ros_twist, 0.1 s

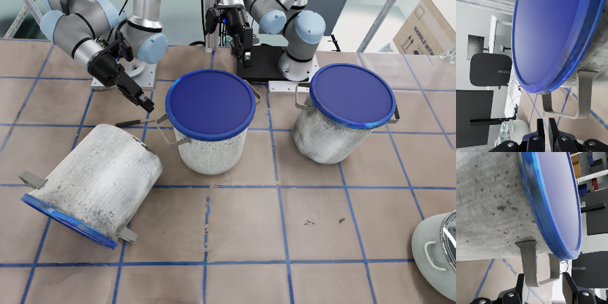R 407 -174 242, 50 76 -41, 40 22 89, 41. L 255 107 266, 90 23 -38, -33 -22 -92, 9. Camera 867 4 795, -49 6 -87, 2 100 6

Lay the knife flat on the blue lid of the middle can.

right_twist: {linear: {x: 0.001, y: 0.001, z: 0.006}, angular: {x: 0.00, y: 0.00, z: 0.00}}
right_gripper: {position: 0.040}
left_twist: {linear: {x: 0.000, y: 0.003, z: 0.010}, angular: {x: 0.00, y: 0.00, z: 0.00}}
left_gripper: {position: 0.003}
